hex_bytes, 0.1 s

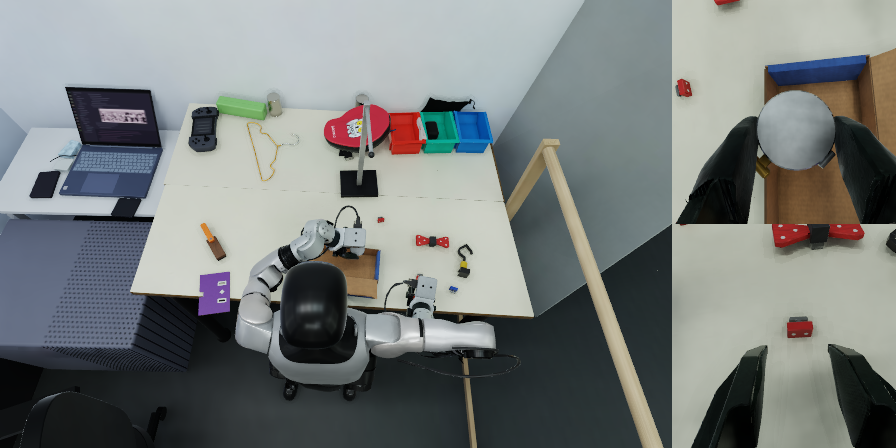R 249 1021 375, 17 54 83, 98 0 -20, 36. L 66 958 463, 65 75 7, -11 19 -97, 42. Camera 1072, 1 87 49, 100 -1 0

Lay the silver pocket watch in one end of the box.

8008008008008008009097F080781D8008008009DE
